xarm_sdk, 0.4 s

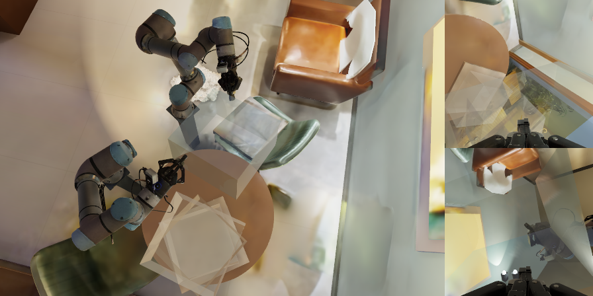R 460 5 718, -10 99 0, -98 -10 19, 1. L 396 340 664, 68 -48 -56, 71 25 66, 0. Camera 775 -105 1799, -21 21 -95, 71 70 0
right.set_servo_cartesian([459.9, 5.5, 718.4, 89.1, 79.2, -175.1])
right.set_gripper_position(5)
left.set_servo_cartesian([395.8, 340.4, 664.4, 130.2, 30.7, 77.9])
left.set_gripper_position(0)

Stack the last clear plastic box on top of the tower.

right.set_servo_cartesian([481.1, -129.4, 766.0, 29.2, 65.9, -244.2])
right.set_gripper_position(3)
left.set_servo_cartesian([463.8, 211.5, 750.3, 128.9, 32.3, 61.6])
